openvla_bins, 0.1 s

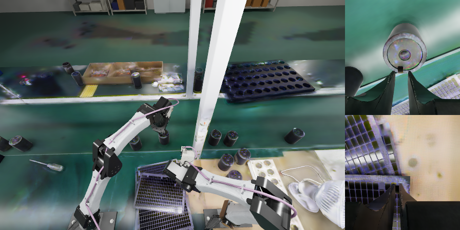R 54 316 774, 2 10 99, 99 10 -3, 5. L -63 95 860, 18 29 94, 91 31 -27, 17. Camera 852, -1 -62 -78

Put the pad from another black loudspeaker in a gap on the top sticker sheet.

129 128 128 127 129 128 6 128 130 130 126 128 128 48
